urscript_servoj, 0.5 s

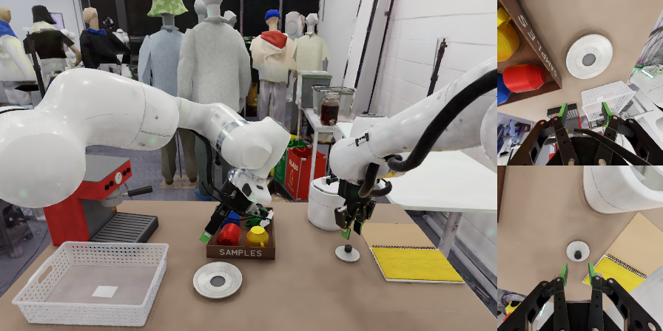R joints 17 0 -7 -128 0 129 -20, 520 -325 86, 0 0 -100, 50 -86 -1, 45. L joints -40 23 -6 -90 20 86 52, 447 80 122, -10 52 -85, -97 14 20, 71. Camera -240 -25 624, 92 0 -40, 1 -100 1
servoj([0.3019, 0.0063, -0.1258, -2.2296, 0.0050, 2.2448, -0.3472]) # right
rq_move(115) # right
servoj([-0.6959, 0.4082, -0.1026, -1.5635, 0.3404, 1.5050, 0.9160]) # left
rq_move(35) # left

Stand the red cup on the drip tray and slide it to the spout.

rq_move(116) # right
servoj([-0.6772, 0.5046, -0.0527, -1.3939, 0.2300, 1.4771, 0.6291]) # left
rq_move(36) # left
